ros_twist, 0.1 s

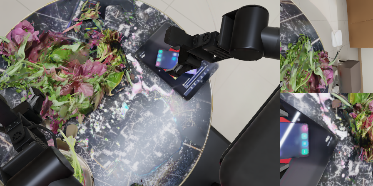R 340 -210 21, 45 27 -85, 50 -86 0, 81. L 567 218 134, 80 -13 -58, -16 -99 0, 107. Camera 200 96 898, 16 -17 -97, -73 -68 0

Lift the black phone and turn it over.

right_twist: {linear: {x: 0.001, y: 0.004, z: 0.005}, angular: {x: 0.00, y: 0.00, z: 0.00}}
right_gripper: {position: 0.039}
left_twist: {linear: {x: 0.000, y: 0.000, z: 0.000}, angular: {x: 0.00, y: 0.00, z: 0.00}}
left_gripper: {position: 0.107}
